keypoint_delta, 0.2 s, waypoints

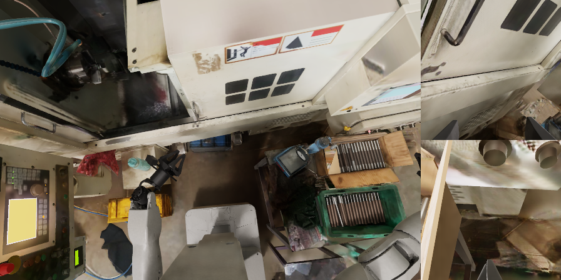R 808 977 138, -18 62 77, 97 0 23, 0. L -189 850 133, 63 11 77, 70 -50 -50, 43. Base. Head -10 52. Camera 1150, -8 97 22, 100 8 0

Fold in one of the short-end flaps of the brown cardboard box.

R494497503500500500500499500 L500500500503498498497502502 B500500500 E500500
